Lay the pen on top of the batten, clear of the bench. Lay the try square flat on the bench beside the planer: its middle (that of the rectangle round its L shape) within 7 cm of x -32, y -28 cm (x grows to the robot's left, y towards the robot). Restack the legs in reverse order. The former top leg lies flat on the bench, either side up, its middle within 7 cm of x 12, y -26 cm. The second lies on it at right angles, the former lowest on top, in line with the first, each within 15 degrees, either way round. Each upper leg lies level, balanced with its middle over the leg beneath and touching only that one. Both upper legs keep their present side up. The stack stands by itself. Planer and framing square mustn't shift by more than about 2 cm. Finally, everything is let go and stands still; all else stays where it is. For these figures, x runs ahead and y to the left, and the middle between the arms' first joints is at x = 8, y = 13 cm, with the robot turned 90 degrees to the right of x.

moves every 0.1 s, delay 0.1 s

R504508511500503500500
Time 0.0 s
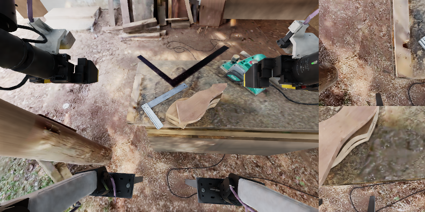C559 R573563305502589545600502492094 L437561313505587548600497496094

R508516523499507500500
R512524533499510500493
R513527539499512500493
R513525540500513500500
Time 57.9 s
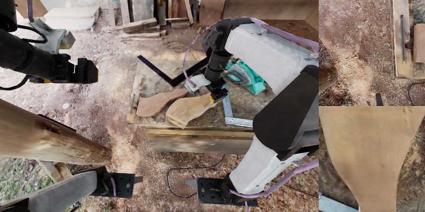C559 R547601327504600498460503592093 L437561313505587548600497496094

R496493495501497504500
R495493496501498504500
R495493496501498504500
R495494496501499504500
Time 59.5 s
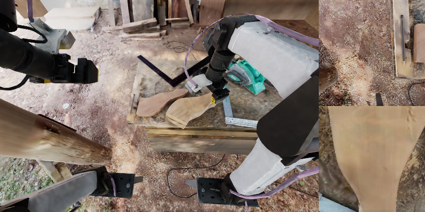C559 R546599326501600499457501590093 L437561313505587548600497496094

R502516501500501500500
R503531501500503500500
R503532501
R502531504502502500500
R500527509505502501500
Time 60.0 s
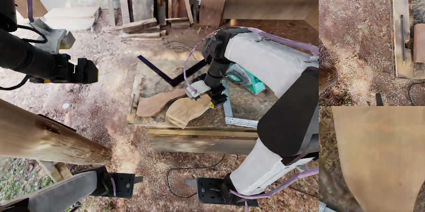C559 R547607324501600495458505591093 L437561313505587548600497496094

R500529507504502500500
R500526507504502500500
R500519508504502500500
R500517507504501500500
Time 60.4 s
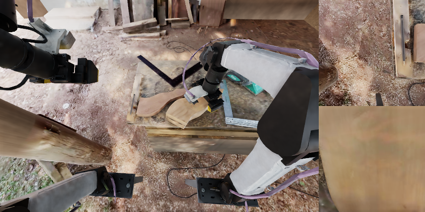C559 R547614324501600496458504591093 L437561313505587548600497496094

R500516505503501500500
R500516504
R500515503
R500515503
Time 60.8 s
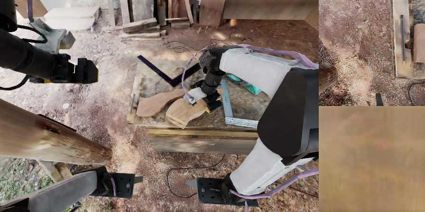C559 R547617325501600498458502591093 L437561313505587548600497496094

R500517502
R501515502
R501512501
R501509501
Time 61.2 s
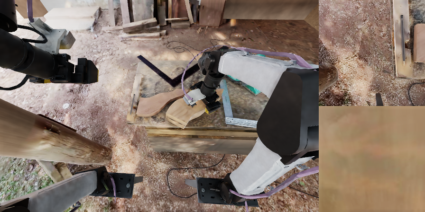C559 R547620325501600499458501591093 L437561313505587548600497496094

R500508501
R501508500
R500508500
R500507499
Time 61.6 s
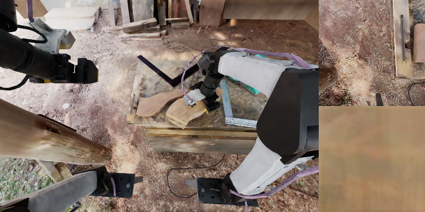C559 R547621326501600499459501591093 L437561313505587548600497496094

R501504500
hold
hold
hold
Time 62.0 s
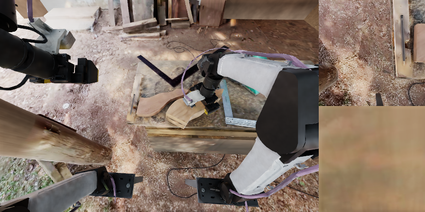C559 R547622326501600499459501591093 L437561313505587548600497496094

hold
hold
R500500500499500500460
R500500500499500500460
R500499499499500500460
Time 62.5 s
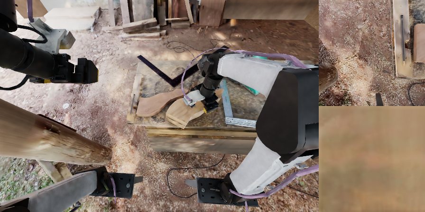C559 R547622326501600499459501591080 L437561313505587548600497496094

R500499499500500500460
R500500500500500500460
R500486500
R500472499
R500456500500503500490
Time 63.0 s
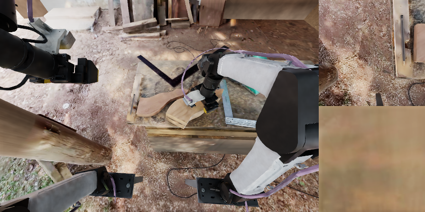C559 R547622326501600499459502591080 L437561313505587548600497496094

R499441501501506501490
R494447501502514501490
R490459496501520501490
R483472490499525501490
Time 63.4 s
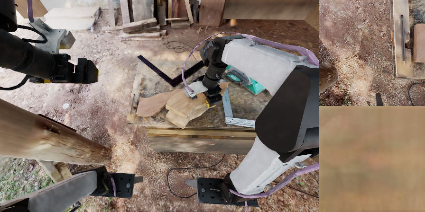C559 R547610328502600499467501594080 L437561313505587548600497496094

R477476490500528501490
R465478494502528501490
R459479497503529502490
R454482498504530502490
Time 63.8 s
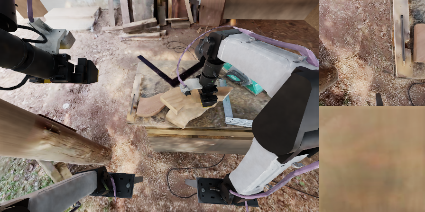C559 R541607325503600496492504600080 L437561313505587548600497496094

R451484498504530502490
R463485499504523502490
R463485501504524503490
R461484502504526503490
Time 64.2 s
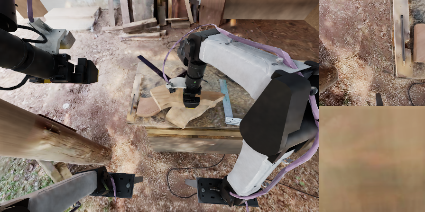C559 R529606323504600495516504599080 L437561313505587548600497496094

R455483504505529503490
R449483504505529503490
R450484503505530503490
R454484504505531503490
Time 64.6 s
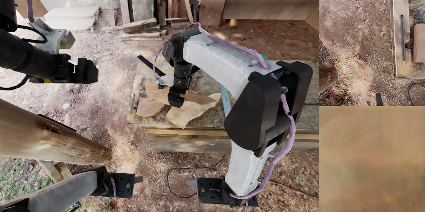C559 R517606324504600495540503592080 L437561313505587548600497496094

R457487504505532504490
R458489505505531504490
R459493505505531504490
R459496506505531504490
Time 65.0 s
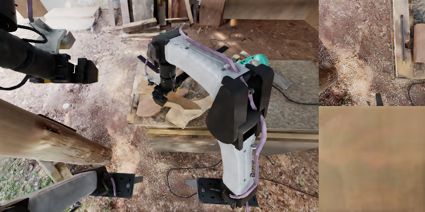C559 R505607325505600495565501576080 L437561313505587548600497496094

R462500505505531504490
R465501505506531504490
R475495505506522505490
R478495507507521505490
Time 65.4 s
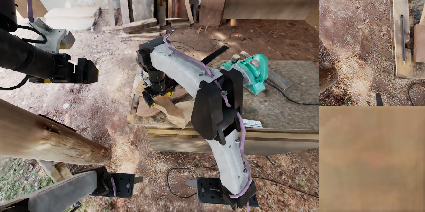C559 R496613325506600493584499555080 L437561313505587548600497496094

R479495510508519506490
R478497511509518506490
R480496510508512505490
R482496508508510505490
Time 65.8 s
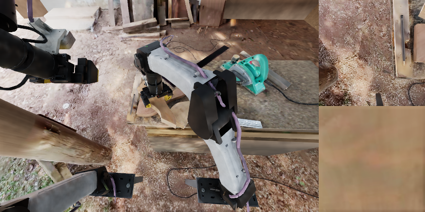C559 R494616325505600493593498538080 L437561313505587548600497496094

R485497506507508505490
R486498507507508505490
R487497507507507504490
R486495508507507505490
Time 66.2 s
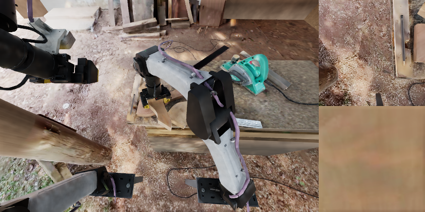C559 R493619325505600493596498529080 L437561313505587548600497496094

R486496507507506505490
R487496506506505504490
R488493505506503504490
R487490506507501504490
